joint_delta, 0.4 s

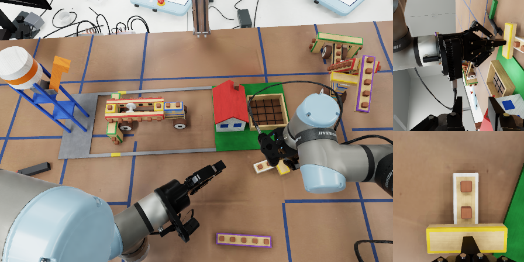R joints 89 -80 127 -137 -89 250, 443 -248 44, 0 0 -100, 95 32 0, 0. L joints -106 -125 -146 76 52 105, 374 -45 185, 56 -80 -20, -3 22 -97, 32. Camera 192 -19 828, 41 5 -91, 0 -100 -5

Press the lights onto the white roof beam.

R501491497513500501540 L509503494501508488522
